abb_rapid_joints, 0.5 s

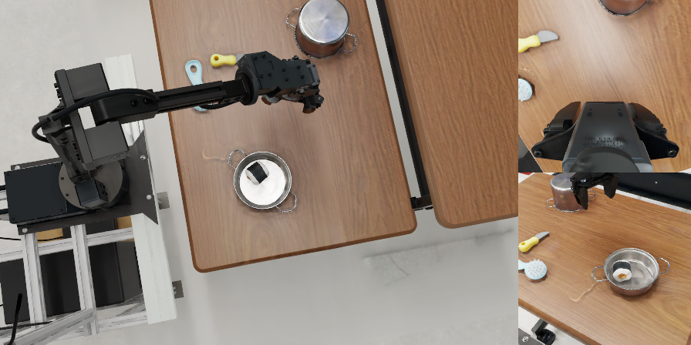R joints 9 11 11 5 64 -60, 334 65 116, 2 7 -100, 92 -40 -1, 52. Camera 245 -146 895, 3 13 -99, 98 -19 0
MoveAbsJ [8.8,11.5,10.9,4.9,63.8,-60.0], vmax, fine, tool0;
g_MoveTo 51.8;

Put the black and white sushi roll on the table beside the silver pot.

MoveAbsJ [2.0,5.6,25.5,2.7,57.4,-100.6], vmax, fine, tool0;
